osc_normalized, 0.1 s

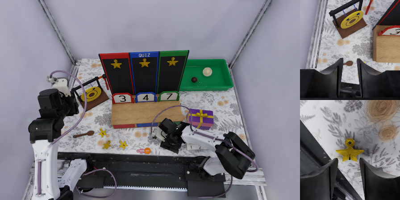R 131 -153 22, 4 13 -99, 95 -32 -1, 44. L 226 338 304, 81 12 -58, 14 -99 -1, 28. Camera -148 -20 999, 51 1 -86, 4 -100 1

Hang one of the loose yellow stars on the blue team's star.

[0.002, -0.003, -0.010, 0.000, 0.000, 0.000, -0.06, 0.000, 0.000, 0.000, 0.000, 0.000, 0.000, 0.33]
